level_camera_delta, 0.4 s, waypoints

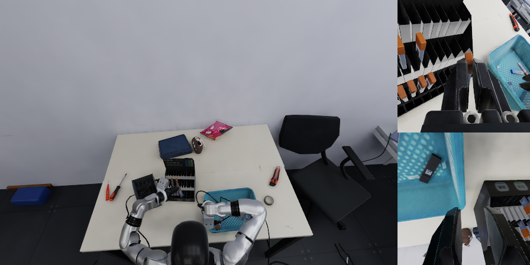R 1 958 344, -15 91 40, -99 -13 -10, 27. L -145 916 426, 65 46 61, 76 -42 -49, 5. Camera 1077, -3 75 66, 100 3 0

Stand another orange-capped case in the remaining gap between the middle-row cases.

R570550461455558497501 L444487522529443538495
